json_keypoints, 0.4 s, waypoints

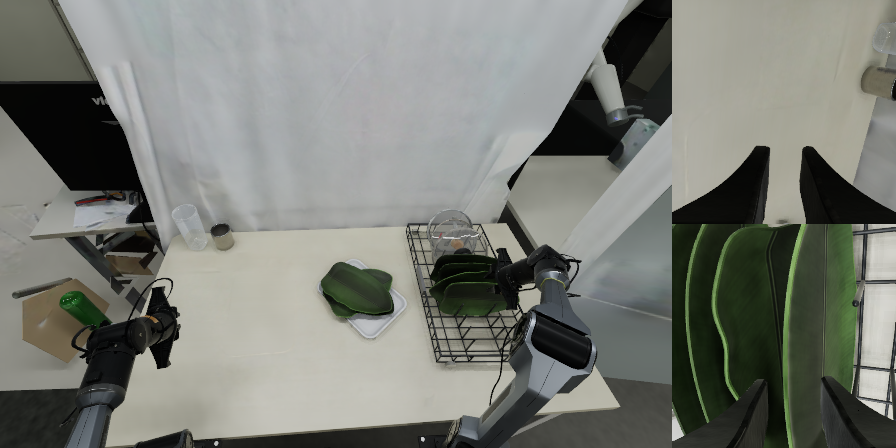R 383 -481 175, 37 8 -92, -93 5 -37, 31. L 243 346 237, 57 11 -82, 80 14 58, 19. Camera -98 -7 913, 70 -3 -72, -2 -100 3
{"right": {"points": [338.9, -491.2, 286.3, 407.3, -482.3, 184.8, 359.6, -479.8, 165.9]}, "left": {"points": [174.4, 332.6, 335.0, 258.2, 348.5, 248.4, 227.1, 343.0, 225.9]}}

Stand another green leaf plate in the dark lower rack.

{"right": {"points": [340.3, -405.8, 340.5, 394.8, -397.4, 230.8, 347.8, -416.8, 218.4]}, "left": {"points": [174.4, 332.6, 335.0, 258.3, 348.5, 248.5, 227.1, 342.9, 226.0]}}
